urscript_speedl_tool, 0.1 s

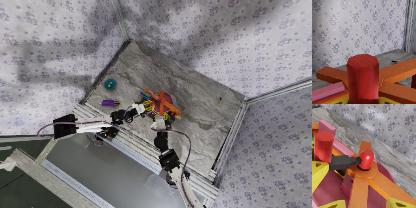R 33 670 92, 0 27 96, 96 -26 8, 28. L -22 703 160, 90 -6 43, 43 0 -90, 17. Camera 942, 0 97 23, 100 0 0

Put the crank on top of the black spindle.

speedl(in_tool([0.000, 0.000, 0.000, 0.00, 0.00, 0.00]), a=5) # right
rq_move(176) # right
speedl(in_tool([0.009, 0.001, 0.009, 0.00, 0.00, 0.00]), a=5) # left
rq_move(255) # left
